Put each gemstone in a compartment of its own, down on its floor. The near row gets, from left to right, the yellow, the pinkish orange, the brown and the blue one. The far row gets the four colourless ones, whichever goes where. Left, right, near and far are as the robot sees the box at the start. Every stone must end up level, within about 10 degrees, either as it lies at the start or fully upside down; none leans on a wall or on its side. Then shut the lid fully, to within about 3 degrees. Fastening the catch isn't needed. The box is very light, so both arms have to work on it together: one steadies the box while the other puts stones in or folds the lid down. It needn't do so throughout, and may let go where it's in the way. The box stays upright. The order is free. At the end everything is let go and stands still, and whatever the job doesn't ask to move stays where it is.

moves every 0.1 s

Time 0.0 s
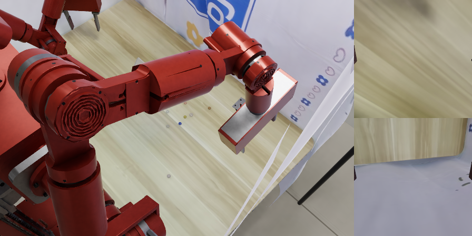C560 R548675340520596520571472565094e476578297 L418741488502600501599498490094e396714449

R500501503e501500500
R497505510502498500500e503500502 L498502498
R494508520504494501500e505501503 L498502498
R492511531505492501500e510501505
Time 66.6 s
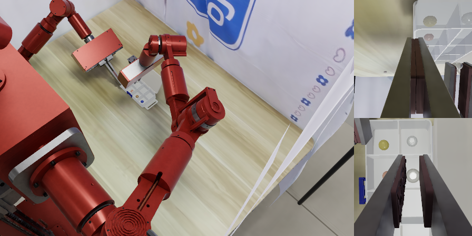C560 R467750434473591531573499568010e510680347 L455752431555560442573498568000e367734435

R497504502
R497502502
R499502501
R500503500
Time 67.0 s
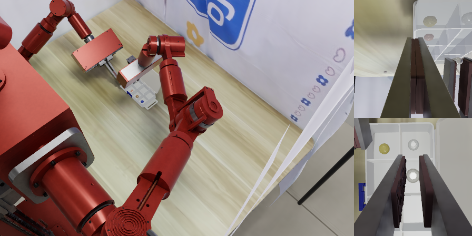C560 R466751435473591531573499568010e509680348 L455752431555560442573498568000e367734435

R500503500
R500502500
R500501500500500500505
R500500500500500500505
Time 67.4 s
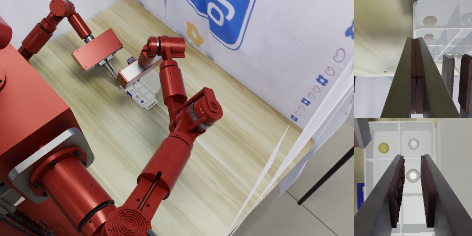C560 R466752435473591531574499568013e508680347 L455752431555560442573498568000e367734435

hold
hold
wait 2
R500497500
R500495500
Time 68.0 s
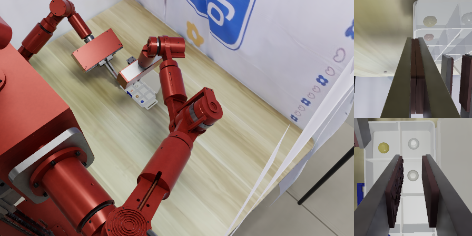C560 R466752434473591531573499568014e509680348 L455752431555560442573498568000e367734435

R500492500
R500490500
R500492500500500500510
R500495500500500500510
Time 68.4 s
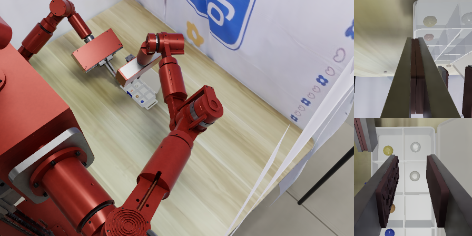C560 R465749434473591531573498568023e509679348 L455752431555560442573498568000e367734435

hold
hold
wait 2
R500499500501499499500e501499500
R500495500503494498500e504496499
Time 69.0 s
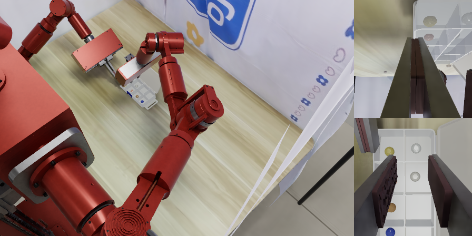C560 R465748434473591531573498569024e509678348 L455752431555560442573498568000e367734435

R500492500505488496500e508492499
R499489498508483493500e513487498
R498489493509478491500e517483496
R499491486509474490500e520479495
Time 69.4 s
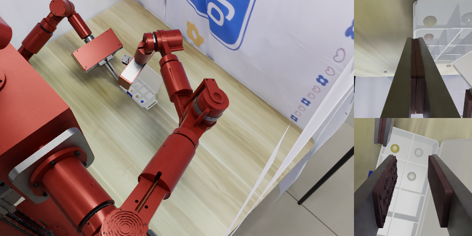C560 R464743432474590534547482586024e515672346 L455752431555560442573498568000e367734435

R499495477508472489500e522475493
R503501467505470488500e522472491
R508507456503469489500e522469489
R514513447500470490500e523466487
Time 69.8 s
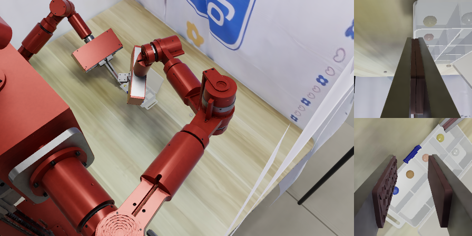C560 R466745416474593528499471596024e525659342 L455752431555560442573498568000e367734435

R520516438497471490500e520464486
R526517432494474492500e518463484
R532516428492478493500e516463482
R535512426491483495500e514463481
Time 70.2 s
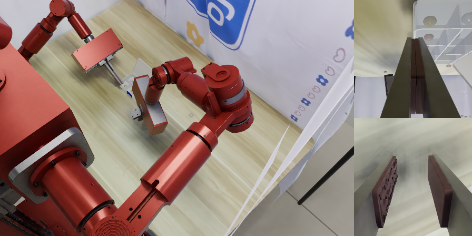C560 R477752386478597509460482590024e532644335 L455752431555560442573498568000e367734435

R536509428490487497500e512465480
R534505432491490498500e509468480
R531501438492493499500e507471481
R526498447492496499500e504475483
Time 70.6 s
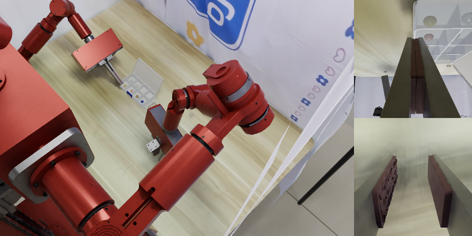C560 R489754360479598494447494585024e536632328 L455752431555560442573498568000e367734435

R519497458494498500500e502481487
R514498469496499500500e502486489
R509499482e501492494
R503499493e500497498
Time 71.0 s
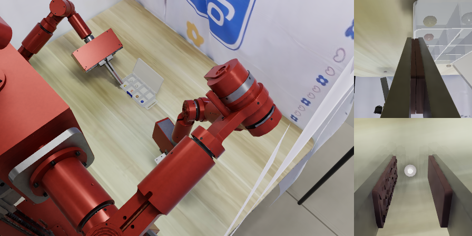C560 R496753347480597488445500584024e537625323 L455752431555560442573498568000e367734435

R501499498
R500500498
hold
hold
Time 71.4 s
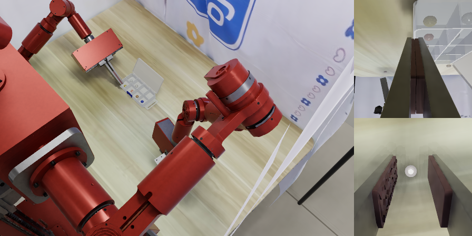C560 R496752346480597488445500584024e537625323 L455752431555560442573498568000e367734435

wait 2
R501505499
R501510499
R501511498
R501511499
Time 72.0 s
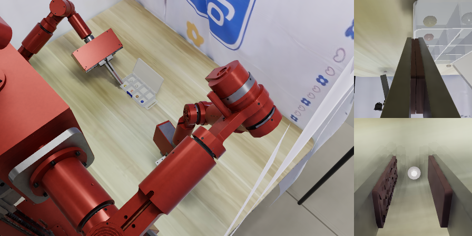C560 R496755346480597488445499584024e537627324 L455752431555560442573498568000e367734435

R500509499
R499507499
R500505500
R500504500
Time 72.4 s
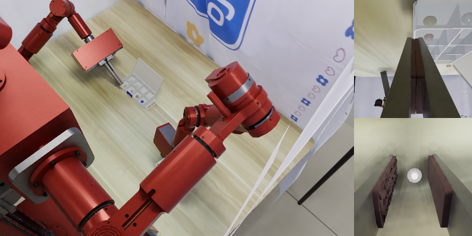C560 R496759346480597488445499584024e538629325 L455752431555560442573498568000e367734435

R500503499
hold
R500501500500500500483
R500501500500500500483
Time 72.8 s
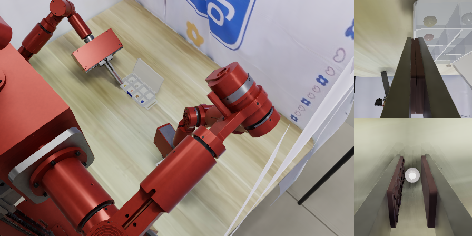C560 R496759346480597488446500584012e538630325 L455752431555560442573498568000e367734435

R500500500500500500495
hold
R500499500
hold
R500496500
R500492500
R500488500
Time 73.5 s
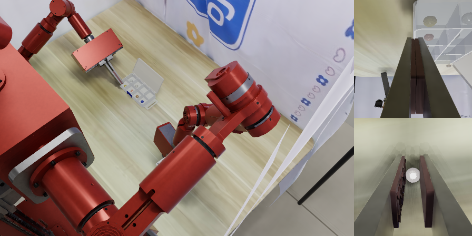C560 R496757346480597487445500584011e537628324 L455752431555560442573498568000e367734435

R500487500
R500486500
R500486500
R500492500
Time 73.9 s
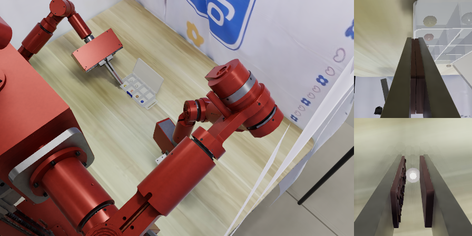C560 R496751346480597488446500584011e537624322 L455752431555560442573498568000e367734435

R500498500
hold
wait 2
R499500502e501502501
R496501511501500500500e500506504
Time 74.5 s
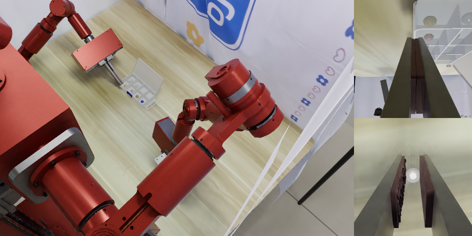C560 R496751347480597488445499584011e537625323 L455752431555560442573498568000e367734435

R491502524503501499500e499511508
R485503535504502499500e498517512
R481503545505504500500e497522516
R477501553507506500500e495526517
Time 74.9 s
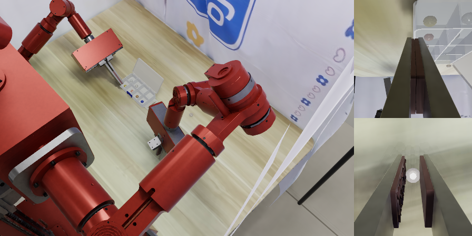C560 R489752364481598496450494587011e536633328 L455752431555560442573498568000e367734435

R473498560508509500500e493530519
R471496567509513501500e491534520
R471492569508517502500e489536520
R473489568507521503500e486537519
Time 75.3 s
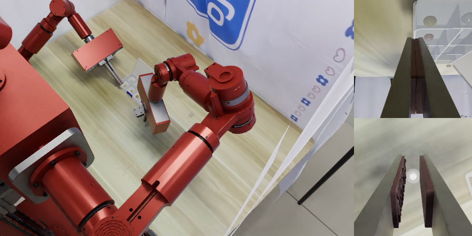C560 R478749393481597513472482594011e532647336 L455752431555560442573498568000e367734435

R477488565506525505500e484537517
R482488559504528506500e482536515
R489490552502530507500e481535513
R494494543499531509500e480533511
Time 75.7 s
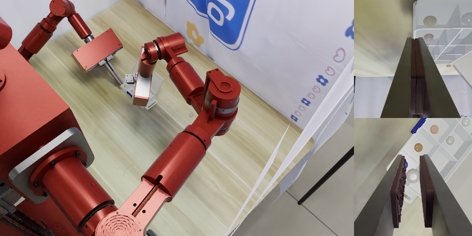C560 R472744418480594527518477596011e524662343 L455752431555560442573498568000e367734435

R498500532496531509500e480530510
R500505522494529508500e480526508
R502508514493527508500e481523506
R502510507492524508500e484519505
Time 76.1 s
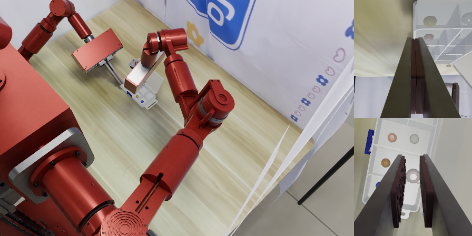C560 R473745427481594528556487582011e517672346 L455752431555560442573498568000e367734435

R501511502492519506500e486515504
R500509500494514504500e489510503
R499506499496508502500e494506501
R500502500e497502501
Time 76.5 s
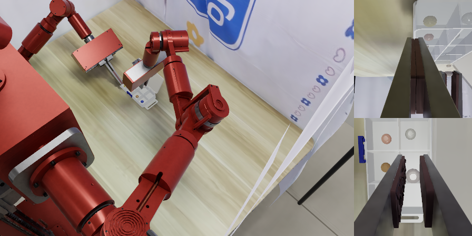C560 R473749427480595523573499568011e512677347 L455752431555560442573498568000e367734435

hold
hold
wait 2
R499503501
R497505502501500501500
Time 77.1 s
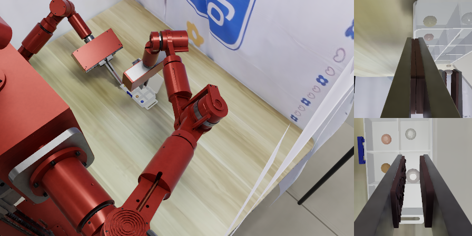C560 R473750428480595523573499568011e512677347 L455752431555560442573498568000e367734435

R497505502
R498505502
R499505501
R499504500
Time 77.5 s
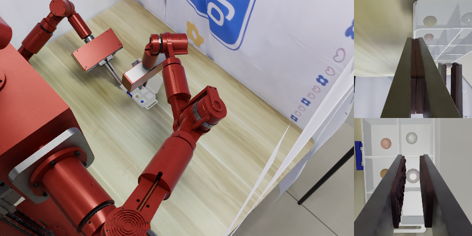C560 R472752428479595524573499568011e511678347 L455752431555560442573498568000e367734435

R500503500
R500502500
R500501500500500500505
R500500500500500500505
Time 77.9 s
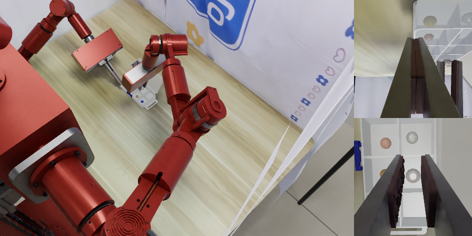C560 R472753428479595524573499568014e511679347 L455752431555560442573498568000e367734435

hold
hold
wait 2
R500497500
R500494500
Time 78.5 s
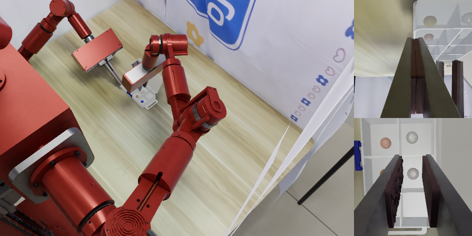C560 R472752428479595523573499568015e511679347 L455752431555560442573498568000e367734435

R500490501
R500487500
R500491500
R500492500
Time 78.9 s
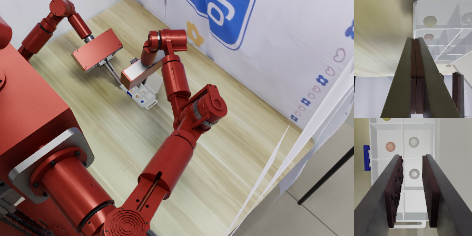C560 R472748428479595523573499568015e511677347 L455752431555560442573498568000e367734435

R500488500
R500491500
R500491500
R500488500
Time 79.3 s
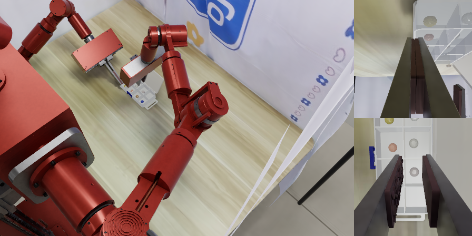C560 R472744428479595523573499568015e512674348 L455752431555560442573498568000e367734435

R500491500
R500491500
R500488500
R500492500
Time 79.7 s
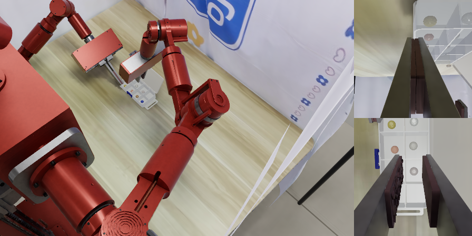C560 R472740428479595523573499568015e512672348 L455752431555560442573498568000e367734435

R501491500500500500510
R500487500500500500510
R500491500
R500498500
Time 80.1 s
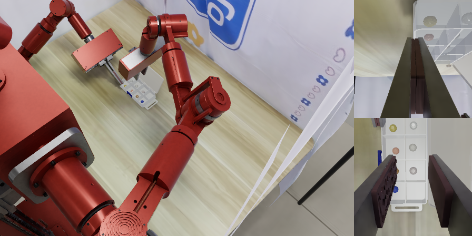C560 R472736428479595524573499568025e513670348 L455752431555560442573498568000e367734435

hold
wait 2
R505501498500498500500e503500499
R519505492499495499500e511502494
R536509485499491497500e521503489
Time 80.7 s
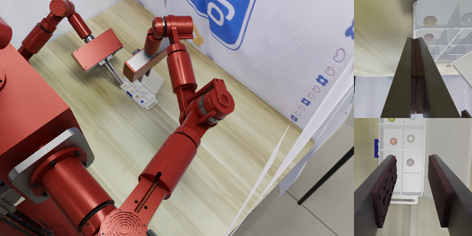C560 R477737426479595522569498573025e516671346 L455752431555560442573498568000e367734435

R550513478498488497500e529504483
R557514472498486497500e533505479
R558513468498485497500e534505475
R556513465498486498500e532504474
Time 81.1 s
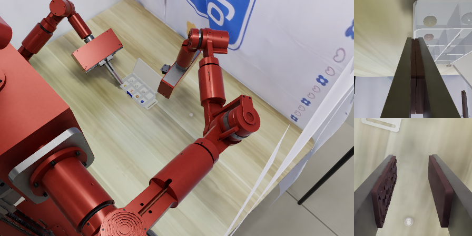C560 R501742414479597515550498586025e529672337 L455752431555560442573498568000e367734435

R546510467498488499500e528503475
R535507473499490500500e520501480
R521504484499494500500e512501487
R508502494e504500496
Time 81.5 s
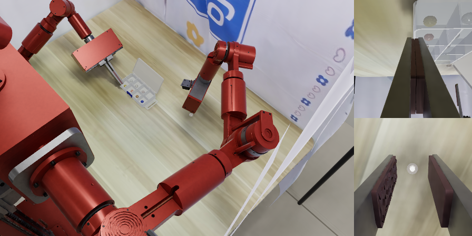C560 R515745404479597510540499592025e537673330 L455752431555560442573498568000e367734435

hold
hold
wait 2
R501505500
R502512500
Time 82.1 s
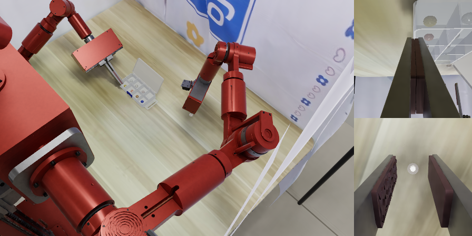C560 R514747404478597510539499592025e537673330 L455752431555560442573498568000e367734435

R501508500
R500508500
R499512500
R500508500
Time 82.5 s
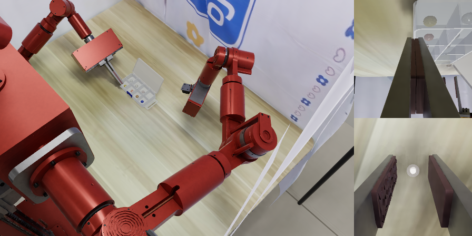C560 R514750404478597510539500592025e536675330 L455752431555560442573498568000e367734435

R501508500
R501512500
R500508500
R500507500
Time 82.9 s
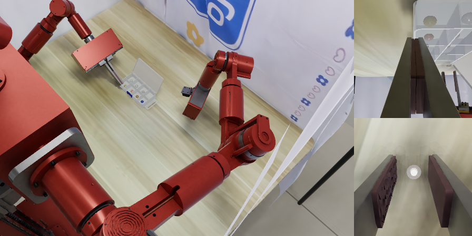C560 R515754403478597510539500592025e536678330 L455752431555560442573498568000e367734435

R501510500
R500507500
R500505500
R500506500
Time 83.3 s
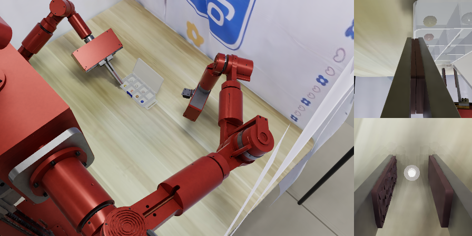C560 R515757404478597510539500592025e535679330 L455752431555560442573498568000e367734435

R500505500
R500504500
R500503500
hold
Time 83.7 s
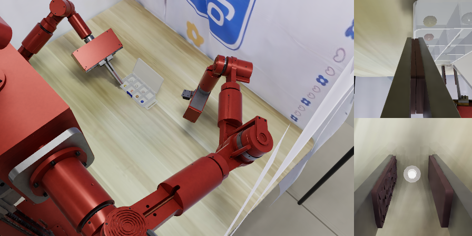C560 R515759404478597510539500592025e535680330 L455752431555560442573498568000e367734435

R500500500501500500484
R500500500500500500484
R500501500500500500494
hold
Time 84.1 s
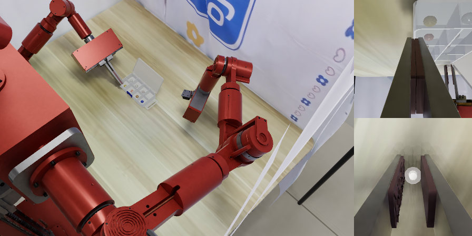C560 R515759404478597510539499592012e535680330 L455752431555560442573498568000e367734435

hold
hold
R500496500500500500505
R500491500
R500488501
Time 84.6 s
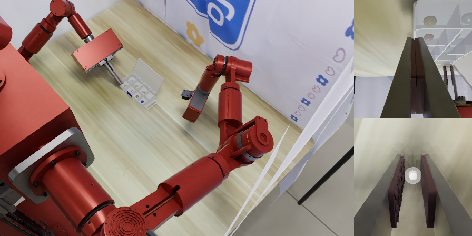C560 R515758403478597509539500592012e535679329 L455752431555560442573498568000e367734435

R500487500
R500486500
R500486500
R500492500
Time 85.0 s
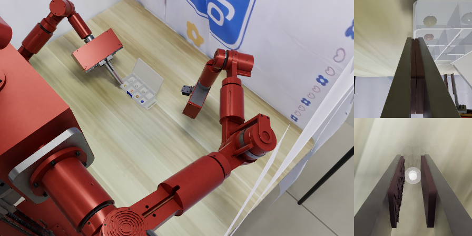C560 R515752403479597510539499592012e536676330 L455752431555560442573498568000e367734435

R500497500
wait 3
R498500502e498500502
R490499507500503500500e494500506
R482498512499507500500e490500510
